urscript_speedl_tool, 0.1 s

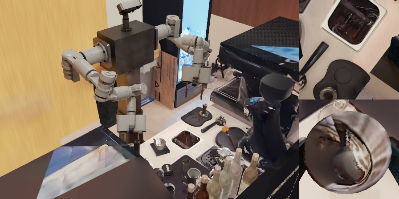R -97 1162 1229, 2 71 -71, -100 0 -3, 61. L 255 995 1488, -5 97 -24, -97 0 23, 78. Base. Camera 1282, 0 56 83, 100 0 0

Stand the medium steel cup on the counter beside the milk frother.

speedl(in_tool([-0.023, 0.004, 0.033, 0.05, 0.08, -0.01]), a=5) # right
rq_move(200) # right
speedl(in_tool([0.000, 0.000, 0.000, 0.00, 0.00, 0.00]), a=5) # left
rq_move(44) # left
set_base([0.000, 0.000, 0.00])
